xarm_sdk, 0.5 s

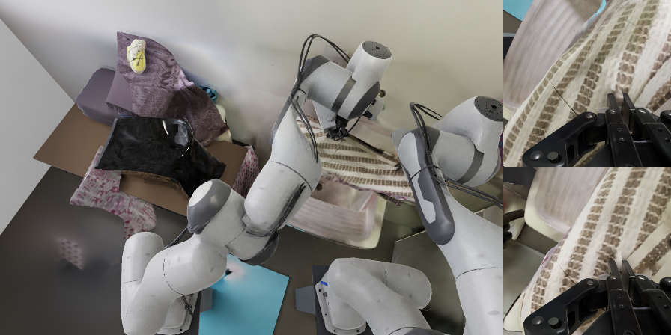R 333 -431 499, 9 3 -100, 98 18 9, 9. L 461 -231 486, -2 5 -100, 98 20 -1, 10. Camera -41 32 1299, 42 -1 -91, 0 -100 1
right.set_servo_cartesian([332.7, -430.5, 498.6, 174.6, -0.9, 100.6])
right.set_gripper_position(85)
left.set_servo_cartesian([460.6, -230.6, 486.1, -179.4, -3.3, 101.4])
left.set_gripper_position(94)

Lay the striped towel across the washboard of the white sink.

right.set_servo_cartesian([296.5, -406.7, 433.4, 179.4, -7.7, 102.2])
right.set_gripper_position(2)
left.set_servo_cartesian([426.0, -203.6, 424.6, -174.4, -8.0, 102.3])
left.set_gripper_position(1)
